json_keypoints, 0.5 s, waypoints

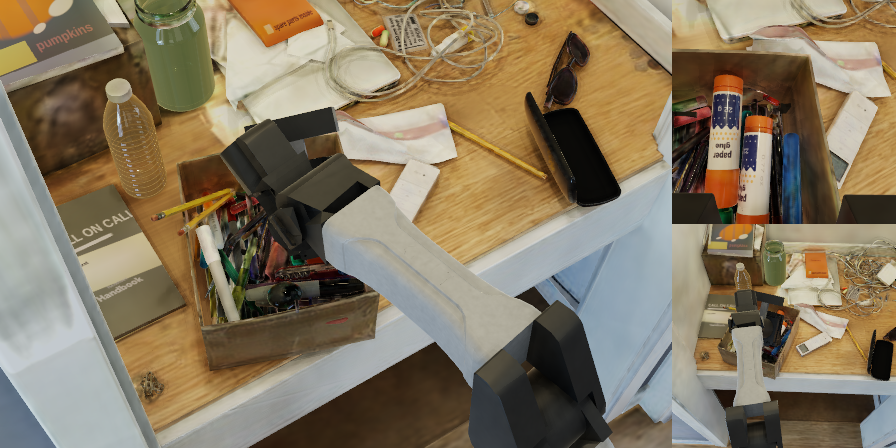R 568 75 87, 53 -39 -75, -35 -91 23, 24. Camera 72 322 940, 50 -25 -83, -45 -89 0
{"arm": {"points": [504.9, 121.8, 177.7, 575.8, 94.4, 82.3, 560.4, 54.8, 92.2]}}

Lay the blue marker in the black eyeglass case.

{"arm": {"points": [505.9, 115.3, 166.3, 573.5, 86.5, 68.9, 558.0, 46.8, 79.8]}}
